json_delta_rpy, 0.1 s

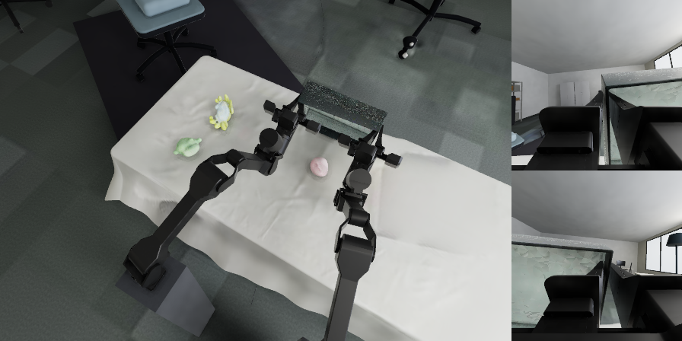R 656 -129 221, 89 0 45, -5 -99 10, 4. L 655 121 224, 89 0 45, 4 -100 -9, 4. Camera -52 -110 996, 45 25 -86, 49 -87 0

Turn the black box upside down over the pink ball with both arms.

{"right": {"position": {"x": -5.9, "y": -0.1, "z": -0.9}, "rotation": {"roll": 0.0, "pitch": 0.8, "yaw": 0.1}, "grip": 0.00}, "left": {"position": {"x": -5.8, "y": 0.1, "z": -0.9}, "rotation": {"roll": 0.1, "pitch": 0.9, "yaw": 0.0}, "grip": 0.00}}
